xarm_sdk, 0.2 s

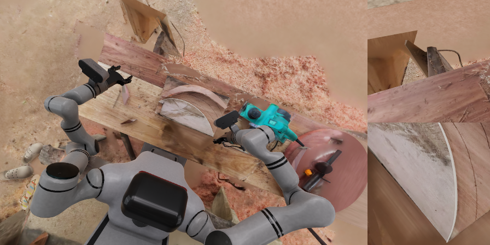R 242 -219 112, -22 4 -97, 76 -62 -20, 62. L 341 328 126, 57 -15 -81, -29 -96 -3, 64. Camera 313 14 908, -9 -4 -99, 39 -92 0
right.set_servo_cartesian([242.2, -218.8, 111.5, -168.3, 6.0, 51.9])
right.set_gripper_position(824)
left.set_servo_cartesian([341.3, 327.7, 126.1, -177.8, -36.1, -18.0])
left.set_gripper_position(850)

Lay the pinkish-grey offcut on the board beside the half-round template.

right.set_servo_cartesian([242.2, -281.4, 139.4, -163.6, 2.6, 37.2])
right.set_gripper_position(827)
